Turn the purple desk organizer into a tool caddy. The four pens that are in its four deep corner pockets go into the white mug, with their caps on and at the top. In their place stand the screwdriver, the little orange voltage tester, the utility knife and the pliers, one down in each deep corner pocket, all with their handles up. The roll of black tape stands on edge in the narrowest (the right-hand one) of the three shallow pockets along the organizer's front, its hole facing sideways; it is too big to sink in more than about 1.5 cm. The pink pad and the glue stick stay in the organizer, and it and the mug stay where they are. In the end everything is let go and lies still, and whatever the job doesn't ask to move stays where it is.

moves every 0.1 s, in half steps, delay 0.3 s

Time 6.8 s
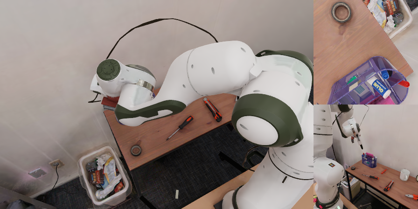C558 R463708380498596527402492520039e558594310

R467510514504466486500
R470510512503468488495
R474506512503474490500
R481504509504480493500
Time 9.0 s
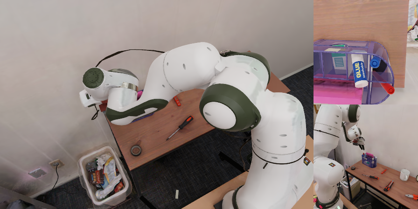C558 R449723388501594533408514463028e546607323

R502532507499502502500
R500526506
R499516504
R498514501
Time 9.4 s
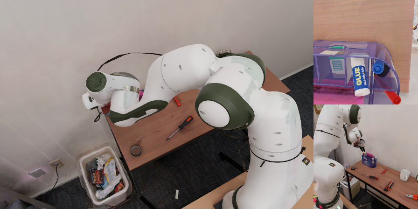C558 R450729389501594533408513463028e545609325

R498514501
R497508503
R498508501
R498510501
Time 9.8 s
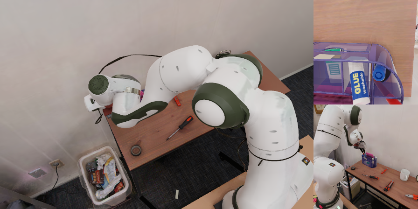C558 R450731389500594533408513464028e544610326

R499512502
R497508503500500500471
R498500501500500500471
R498498501500500500487
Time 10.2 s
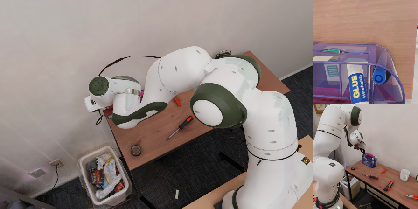C558 R450733389500594533408513464028e543611327

R500500500500500500488
R500500500500500500488
hold
hold
